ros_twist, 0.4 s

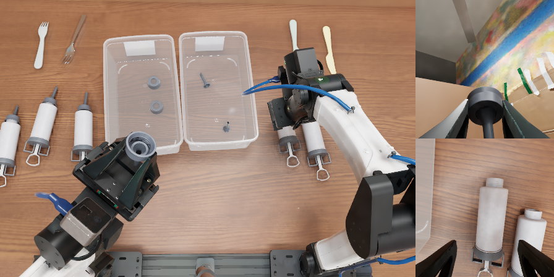R 350 -198 99, 22 -4 -98, 21 -97 8, 62. L 143 100 487, 27 -44 86, -61 -76 -20, 32. Camera 22 35 892, 32 -4 -95, -1 -100 4

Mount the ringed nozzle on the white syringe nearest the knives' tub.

right_twist: {linear: {x: 0.008, y: -0.008, z: -0.023}, angular: {x: 0.04, y: 0.02, z: -0.14}}
right_gripper: {position: 0.063}
left_twist: {linear: {x: 0.000, y: 0.000, z: 0.000}, angular: {x: 0.00, y: 0.00, z: 0.00}}
left_gripper: {position: 0.025}
